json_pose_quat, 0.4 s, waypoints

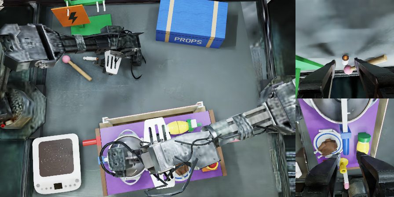R -147 -19 246, 7 -3 -100, 99 13 6, 28. L 193 203 18, 5 64 -77, -100 9 0, 33. Camera -163 12 949, 21 1 -98, -2 -100 -1
{"right": {"position": [-0.147, -0.019, 0.246], "rotation": [0.035, 0.658, 0.752, 0.012], "gripper": 0.028}, "left": {"position": [0.193, 0.203, 0.018], "rotation": [0.249, -0.635, 0.695, 0.230], "gripper": 0.033}}

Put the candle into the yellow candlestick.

{"left": {"position": [0.193, 0.213, 0.010], "rotation": [0.250, -0.633, 0.695, 0.233], "gripper": 0.034}}
